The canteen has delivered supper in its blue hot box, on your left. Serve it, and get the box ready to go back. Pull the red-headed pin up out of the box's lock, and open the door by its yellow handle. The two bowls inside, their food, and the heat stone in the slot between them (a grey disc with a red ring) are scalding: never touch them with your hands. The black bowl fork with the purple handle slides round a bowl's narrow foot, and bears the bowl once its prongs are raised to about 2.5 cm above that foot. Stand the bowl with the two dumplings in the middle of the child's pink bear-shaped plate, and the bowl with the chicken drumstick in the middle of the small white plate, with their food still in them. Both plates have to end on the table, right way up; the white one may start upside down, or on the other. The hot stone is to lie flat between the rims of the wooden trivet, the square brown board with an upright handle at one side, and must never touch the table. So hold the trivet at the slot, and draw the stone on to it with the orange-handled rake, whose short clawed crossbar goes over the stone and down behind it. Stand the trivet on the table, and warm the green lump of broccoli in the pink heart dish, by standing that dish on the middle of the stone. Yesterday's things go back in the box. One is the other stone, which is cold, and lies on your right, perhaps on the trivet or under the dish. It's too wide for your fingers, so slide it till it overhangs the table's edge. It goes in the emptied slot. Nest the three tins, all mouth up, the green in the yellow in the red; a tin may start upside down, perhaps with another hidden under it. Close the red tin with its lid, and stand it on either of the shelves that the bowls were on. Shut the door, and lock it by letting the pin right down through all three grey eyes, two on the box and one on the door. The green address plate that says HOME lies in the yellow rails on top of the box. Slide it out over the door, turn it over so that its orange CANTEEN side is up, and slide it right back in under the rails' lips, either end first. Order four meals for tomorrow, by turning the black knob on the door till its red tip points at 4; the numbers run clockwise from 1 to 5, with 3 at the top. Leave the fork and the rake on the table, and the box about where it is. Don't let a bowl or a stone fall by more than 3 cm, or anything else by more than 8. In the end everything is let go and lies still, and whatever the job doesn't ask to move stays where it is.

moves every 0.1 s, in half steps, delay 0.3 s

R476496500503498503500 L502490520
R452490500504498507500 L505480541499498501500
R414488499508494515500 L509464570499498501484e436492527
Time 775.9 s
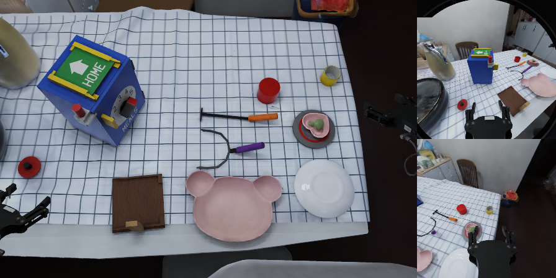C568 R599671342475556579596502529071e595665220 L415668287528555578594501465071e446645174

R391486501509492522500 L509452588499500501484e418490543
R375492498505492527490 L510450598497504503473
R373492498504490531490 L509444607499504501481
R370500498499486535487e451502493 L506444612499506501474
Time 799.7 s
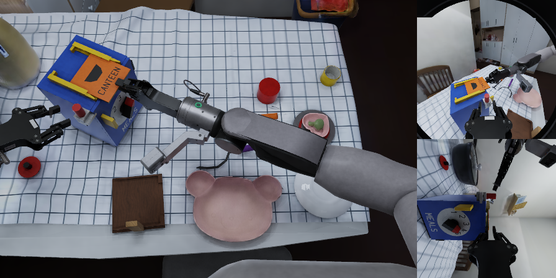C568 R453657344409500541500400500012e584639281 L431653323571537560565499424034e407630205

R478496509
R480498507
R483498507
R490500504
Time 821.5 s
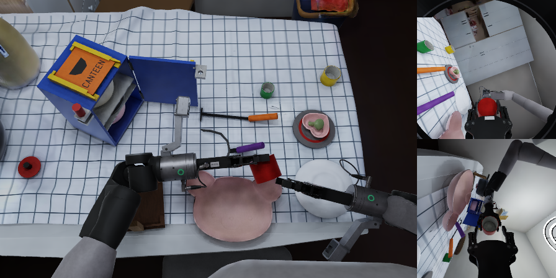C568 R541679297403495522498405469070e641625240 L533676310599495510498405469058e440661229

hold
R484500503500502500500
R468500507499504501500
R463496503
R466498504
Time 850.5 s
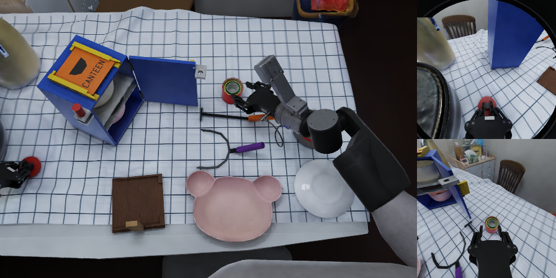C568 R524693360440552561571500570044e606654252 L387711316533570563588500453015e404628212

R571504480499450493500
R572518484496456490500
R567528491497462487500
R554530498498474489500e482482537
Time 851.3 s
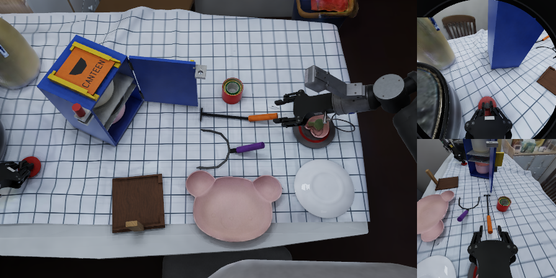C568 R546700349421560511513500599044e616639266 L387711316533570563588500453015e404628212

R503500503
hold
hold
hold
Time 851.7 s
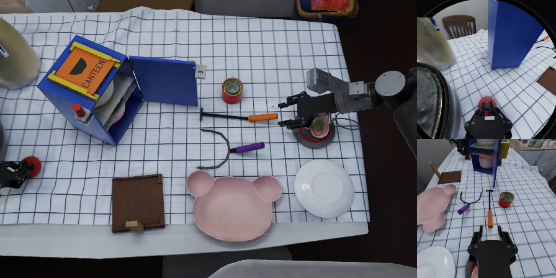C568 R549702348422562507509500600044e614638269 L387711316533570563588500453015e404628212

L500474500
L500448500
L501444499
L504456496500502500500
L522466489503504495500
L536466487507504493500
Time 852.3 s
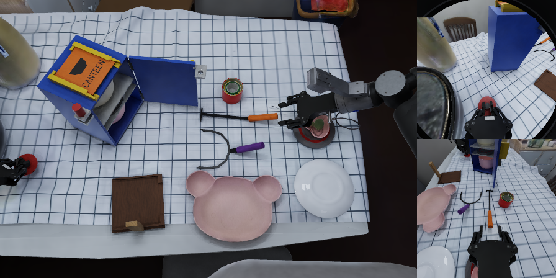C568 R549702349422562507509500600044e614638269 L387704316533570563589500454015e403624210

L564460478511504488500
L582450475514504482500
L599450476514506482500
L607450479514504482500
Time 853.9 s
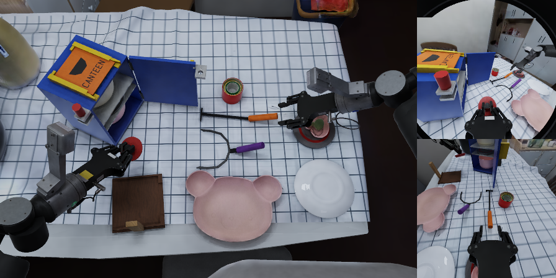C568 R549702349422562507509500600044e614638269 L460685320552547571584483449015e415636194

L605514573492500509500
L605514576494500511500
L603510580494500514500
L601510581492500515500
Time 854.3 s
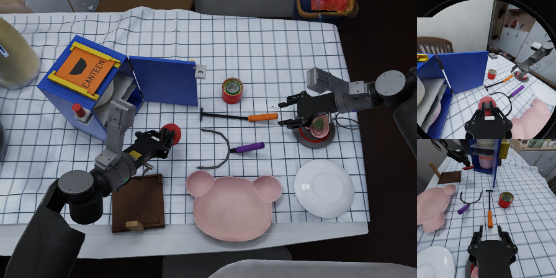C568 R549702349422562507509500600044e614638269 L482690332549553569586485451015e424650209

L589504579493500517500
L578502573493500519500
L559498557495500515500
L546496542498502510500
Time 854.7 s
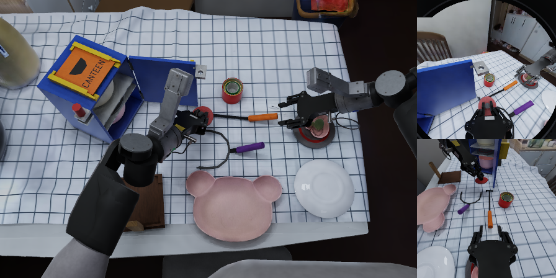C568 R549702349422562507509500600044e614638269 L501694347541563566588491453015e438659230

L524498530499500508500
L516498521500500506500
L508498509
hold
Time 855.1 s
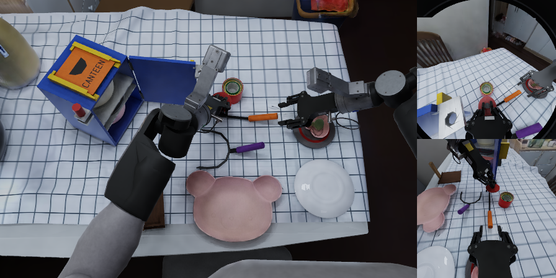C568 R549702349422562507509500600044e614638269 L511695357535569563588499453015e450660245

hold
hold
L510500520
L522502540
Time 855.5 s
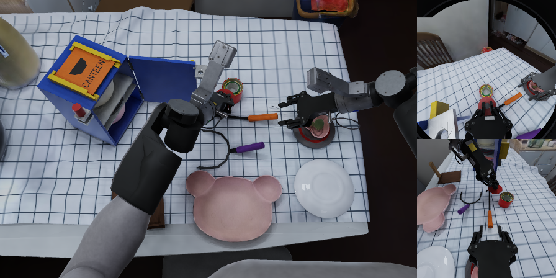C568 R549702349422562507509500600044e614638269 L513695359534570563588500453015e452659249

L530498551
L530498551
L523500541
L515504529
L506514513
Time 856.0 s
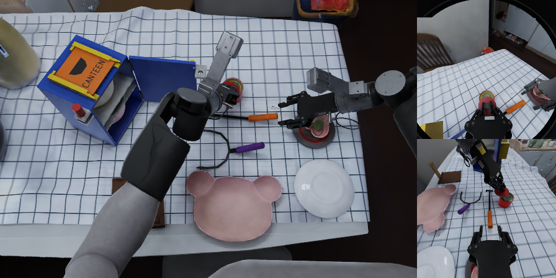C568 R549702349422562507509500600044e614638269 L517695366533570563588500453015e456657254

L503522503e494494508
L501524499e491494508
L496520501
L496512501
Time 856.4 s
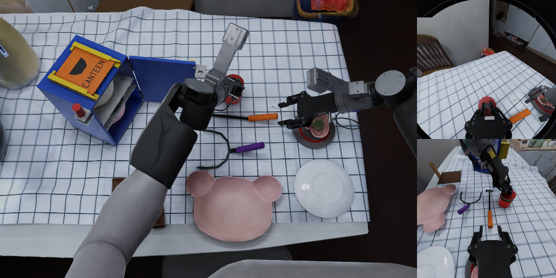C568 R549702349422562507509500600044e614638269 L520697371534570563588500453015e459655259

L493512498
L495512497
L495512497
L495512497
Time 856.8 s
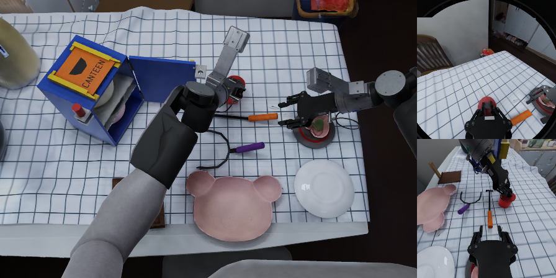C568 R549702349422562507509500600044e614638269 L520699371534569564588500453015e458655260

L495512497
L495512497
L496512496
L495494494
L495476494
L493474493
L492478488
L481492466
L472500450
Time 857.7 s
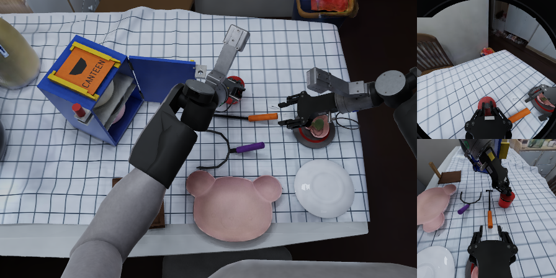C568 R549702349422562507509500600044e614638269 L520696370533570563588500453015e457655259

L472504453
L477504462
L483500475e473500484
L487502482e476496492
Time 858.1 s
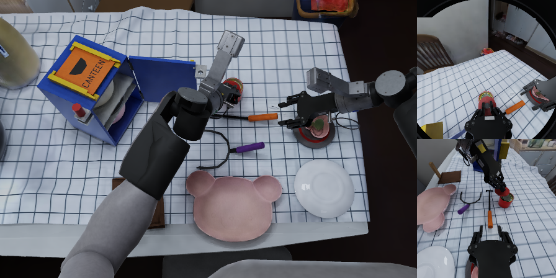C568 R549702349422562507509500600044e614638269 L516695364533570563588500453015e453657254

L491500492
hold
hold
hold
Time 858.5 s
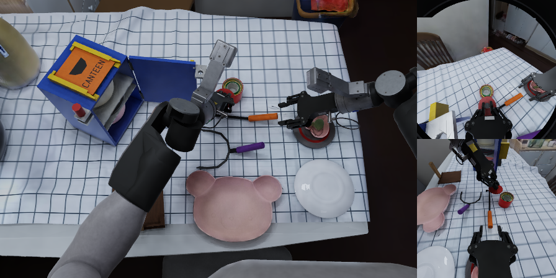C568 R549702349422562507508500600044e614638269 L513695359533570563588500453015e449658250

hold
L512500519499500501500
L523500538
L528496550
L528496553
L523500541
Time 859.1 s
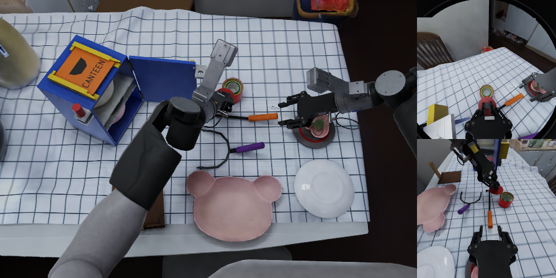C568 R549702349422562507508500600044e614638269 L513695360533571563588500453015e449657251

L517504528
L506516513
L501522504
L500522500
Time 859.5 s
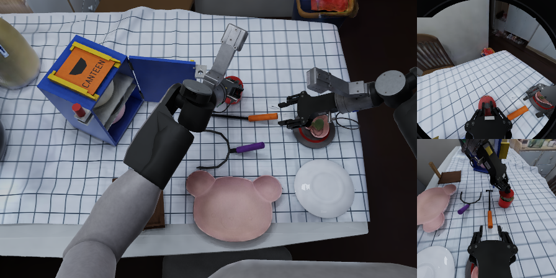C568 R549702349422562507508500600044e614638269 L519695370533571563588500453015e455654259

L501520499e495496507
L503512500e495494507
L496506501
L496504501
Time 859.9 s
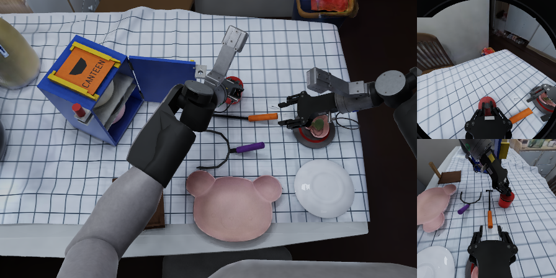C568 R549702349422562507508500600044e614638269 L519698371533571563588500453015e456654260

L497502500
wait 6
L499502501497500500514
L499502501497500500512
L500500500500500500508
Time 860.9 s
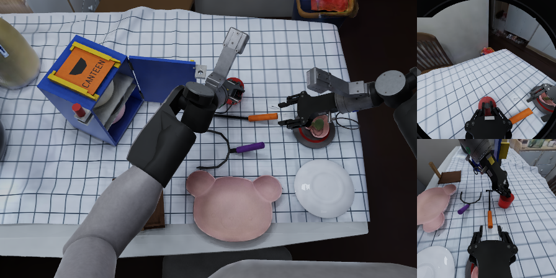C568 R549702349422562507508500600044e614638269 L520700371533570563588500453015e455653261

L503496500
L504496502
L503498500
L497476487
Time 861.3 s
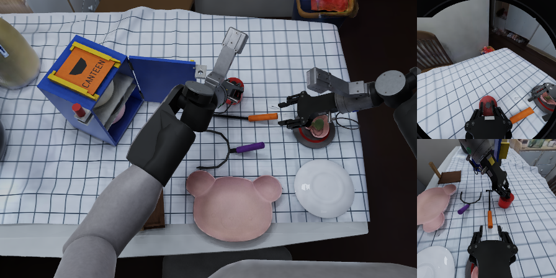C568 R549702349422562507508500600044e614638269 L519700371533571562588500453024e455653261

L489454475
L487448474
L487456474500502497500
L491474465499508496500
L490484461498510494500
L483490435493518493500
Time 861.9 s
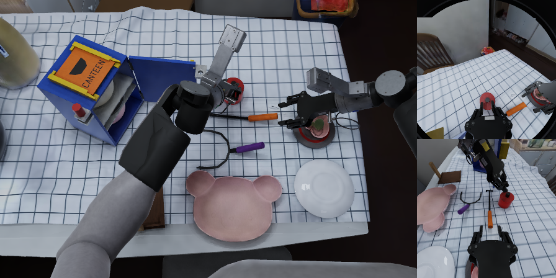C568 R549702349422562507508500600044e614638269 L517693366533572562588500453024e452654258

L475486415492524491500
L463482401492524491500
L463480392491526490500
L460478389491526490500e393448443
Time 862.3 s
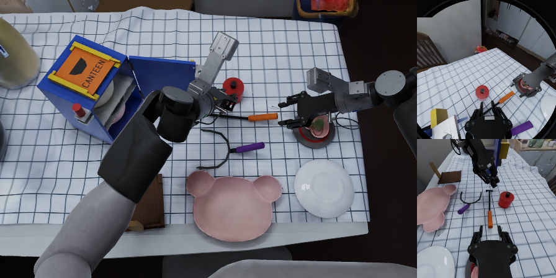C568 R549702349422562507508500600044e614638269 L514690355543572555582494444024e442653253

L455476393492526491500e396436443
L453474392493526493505
L453474392493524493505
L450474392495522494505
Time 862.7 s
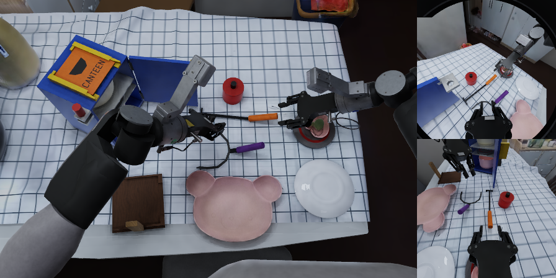C568 R549702349422562507508500600044e614638269 L507685332558571540569482430024e422646241

L447474395495520497500
L442476396496522501500
L440478396496522504500
L431488398497522511505
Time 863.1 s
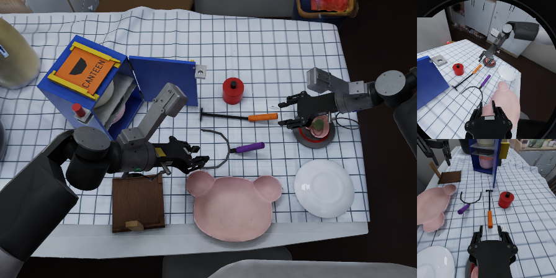C568 R549702349422562507508500600044e614638269 L498679310568569525555475420029e405628229

L422496400499524517505
L417512413501528526505
L414528421504528534500e530348522
L422540446505528539500e523416517
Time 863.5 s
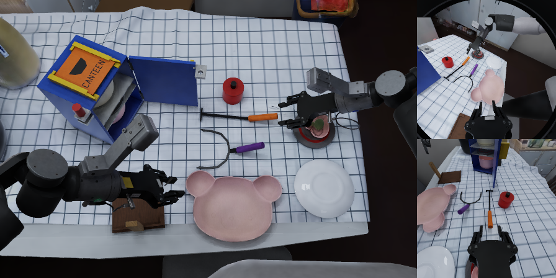C568 R549702349422562507508500600044e614638269 L485674291569571514543476413031e396598221

L427554460507530544500
L449552481508526536500
L462548488507522532500
L479538495504516523500e486548499
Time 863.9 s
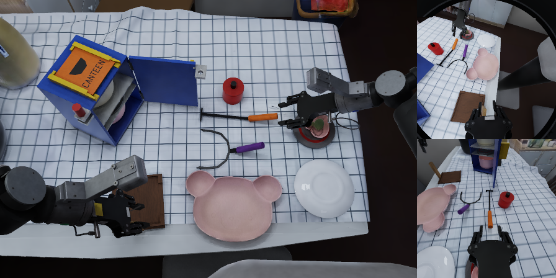C568 R549702349422562507508500600044e614638269 L468681278550586505529489405034e399571224

L490528495502512514500e486550494
L499518499502508509500
L499512499501506507500
L503506497
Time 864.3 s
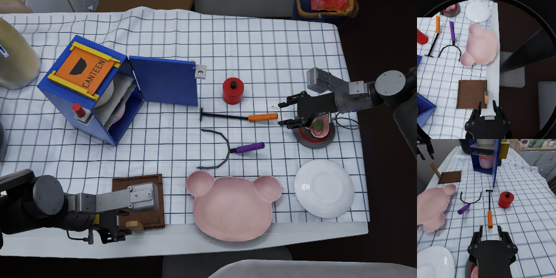C568 R549702349422562507508500600044e614638269 L459690276530595504516499401034e398576226

L506502498
L506500498
L504500499
L503498497
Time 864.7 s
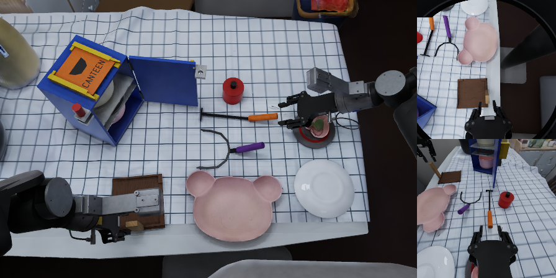C568 R549702349422562507508500600044e614638269 L458693276525597504513501401034e397580226

hold
hold
L506500500
L506500500
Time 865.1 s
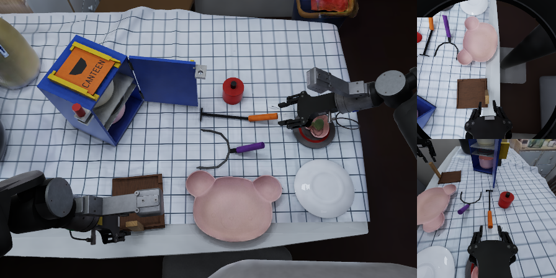C568 R549702349422562507508500600044e614638269 L458693276525597504513500401034e397581226

hold
hold
hold
L504518499
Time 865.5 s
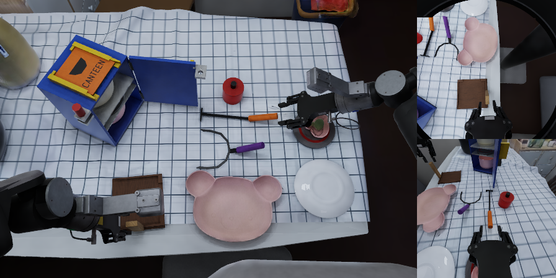C568 R549702349422562507508500600044e614638269 L458693276526597504513501401034e397582225

L510534499
L514538498500498497495
L516536500499498496495
L511528498497498497495e509598452
L517518504500496494500e508550479
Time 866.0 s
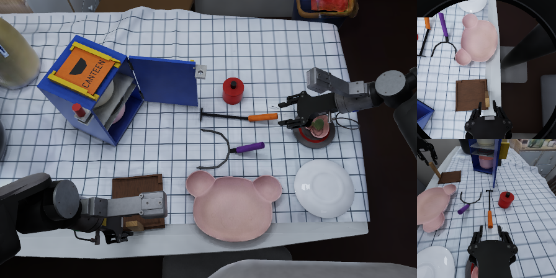C568 R549702349422562507508500600044e614638269 L459697276525597504511501401034e396590223

L502508506503500500469
L503502500500498500470
L501500501500500500483
L501500501500500500489
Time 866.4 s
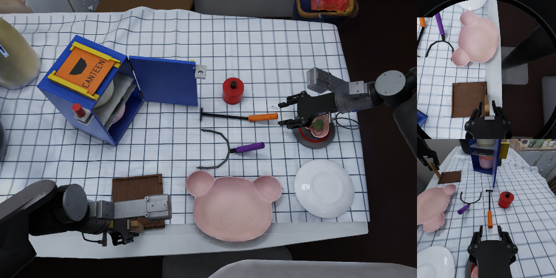C568 R549702349422562507508500600044e614638269 L461702276526597503512500401024e397606215

L501500501500500500489
L500500500500500500489
hold
hold
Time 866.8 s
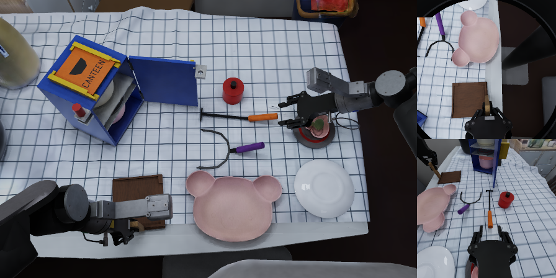C568 R549702349422562507508500600044e614638269 L461702276526597504512500401012e397607215

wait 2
L500472500
L500446500
L495448507501504499490
L494462505500506497490
L483474532498506491490
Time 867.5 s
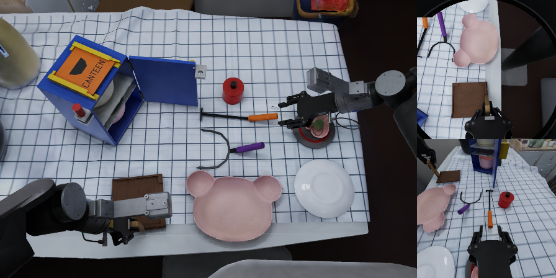C568 R549702349422562507508500600044e614638269 L462698276527596503514500401012e396602217

L492480558499508477490
L496474589506508465490
L501466606510508454490e515440586
L498462606526510469490e509464559
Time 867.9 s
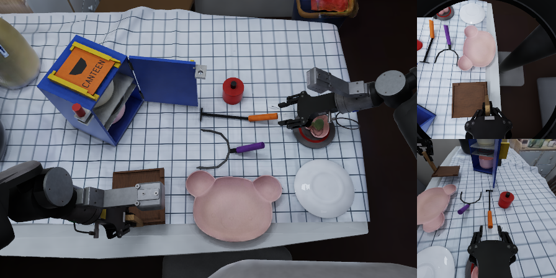C568 R549702349422562507508500600044e614638269 L461691280534594500508497400012e396586225

L506462597541506480490
L521460581540514500490
L517468570534518526490
L514480557512528538490
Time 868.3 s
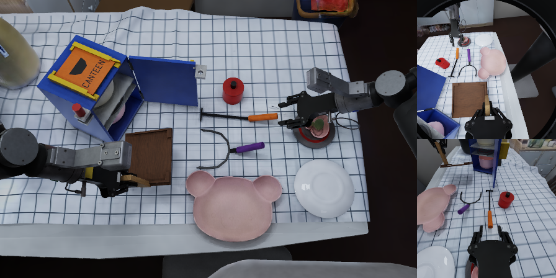C568 R549702349422562507508500600044e614638269 L463682300558581510502511401012e398583234

L504490547493534541490e549448606
L489504545484532539490e555472607
L492508539478528530490
L493508531482522522490
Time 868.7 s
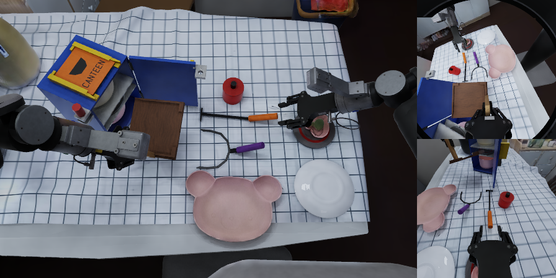C568 R549702349422562507508500600044e614638269 L466677314546588514482524405012e402577244

L498506525487512512490
L498506515491508508490
L502504511493504504490
L501504504
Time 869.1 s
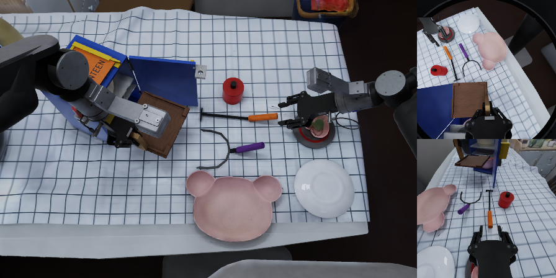C568 R549702349422562507508500600044e614638269 L463678320528596494461505408012e409580260

L503502503
hold
hold
hold
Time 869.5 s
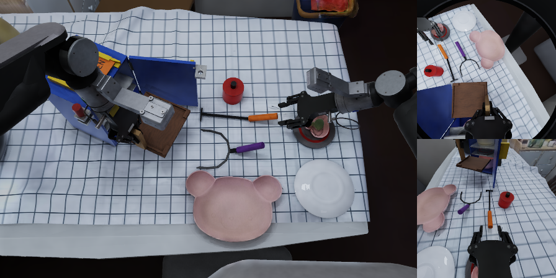C568 R549702349422562507508500600044e614638269 L463679322525596489458500409012e409589262

hold
R490508501490506504493 L485502508
R480514502478512506493 L474506515
R471520504471514510492 L474506513
R468520507470516511495 L481502509
R474516504475514508495 L491500505
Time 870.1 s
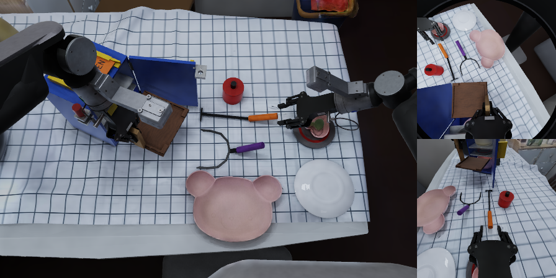C568 R548703349421561506512506599040e612638269 L461679323524596489458500409012e409589262

R479510503481510506500 L497500503
R487508503487506503500e483490517
R489504502490504504500e488490516
R499506501496502498468
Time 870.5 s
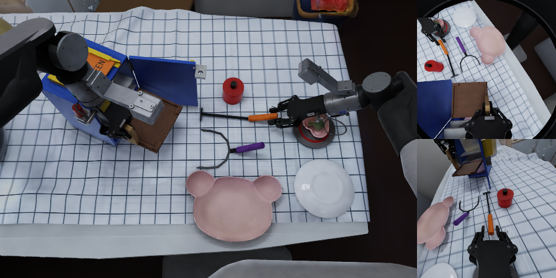C568 R543707349418557502520525595032e605639273 L458680325524596489459500409012e409590263

R499502501500500500468
R499500499500500500482
R500502500500500500484
R500500500500500500484
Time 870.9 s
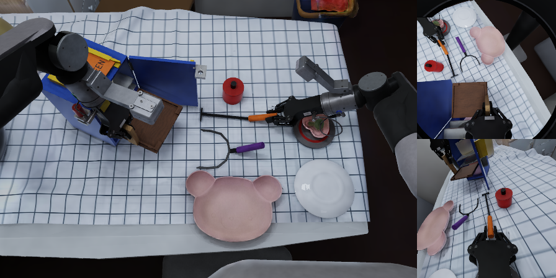C568 R541708349417556501522531592018e602638276 L458680325524596489459500409012e409590263

R500502500499500501484
hold
hold
hold
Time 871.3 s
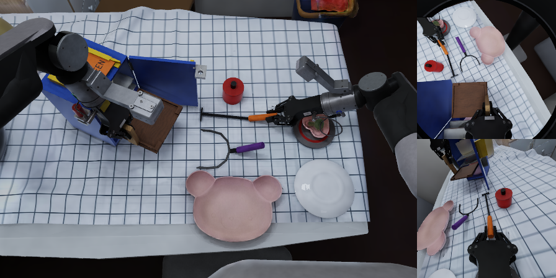C568 R541708350417556501522531592017e602638276 L458680325524596489458500409012e409590263

hold
R499472499
R499446499
R504446496
R506460492503502503490
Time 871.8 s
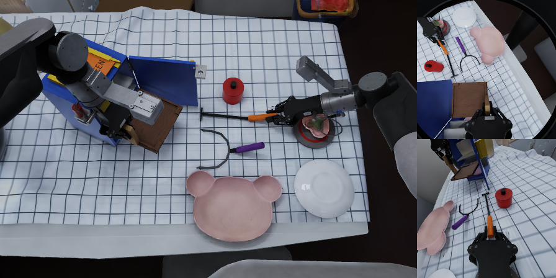C568 R541707349417555501522532592017e603638276 L458680325524596489458500409012e409590263

R500466473503508513490
R496468456503512521490
R472468442497516524490e558520424
R448460442496520525490e547522423
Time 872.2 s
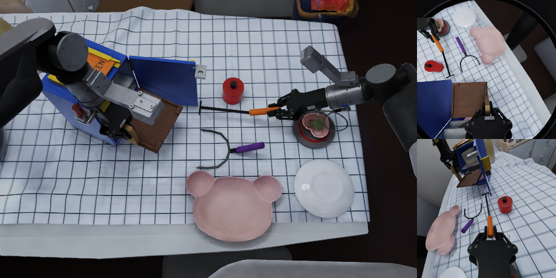C568 R540696349415553503523531592017e611638271 L458680325524596489458500409012e409590263

R417460443493518517490
R397464453490518509490
R379464457492514499490
R375470459493512493490
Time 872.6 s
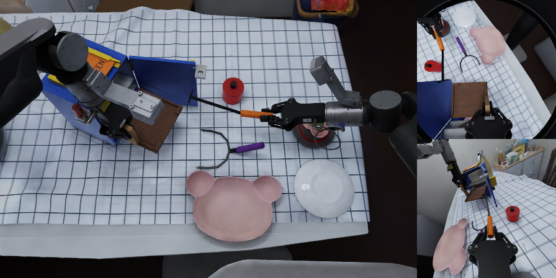C568 R532688340409538515530536588017e619642258 L458680325524596489458500409012e409590263

R381472456498510486490e445546490
R391478455500508482490e432546493
R414480461500506484490
R437484468501504486490
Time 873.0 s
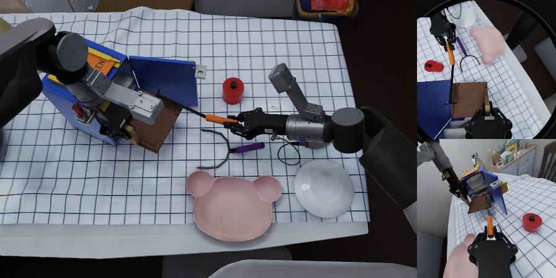C568 R510683333414544525543539581017e615649253 L458680325524596489458500409012e409590263

R462490478502502490490
R473492481503500495490
R489498491
R493498493
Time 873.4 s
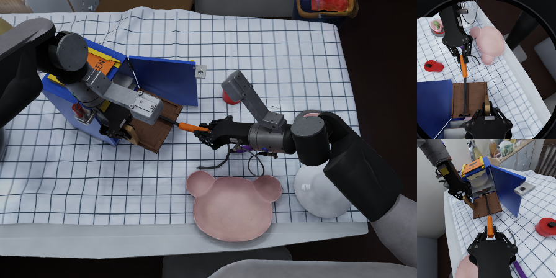C568 R495681327421554529552533579017e605655253 L458680325524596489458500409012e409590263

hold
hold
R480498507 L493500501
R459496517504498499490 L489498502
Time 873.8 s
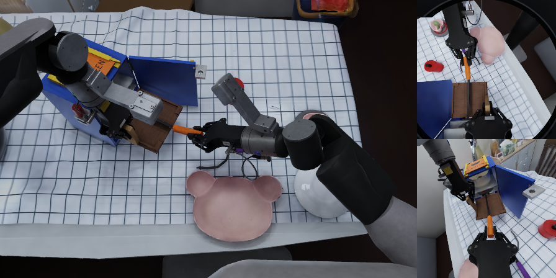C568 R493680326422556530553531579017e602656253 L458680325524596489458500409012e409590262

R446496527 L491498502
R445496528 L496500501
R443496529
R443496529
R445496528
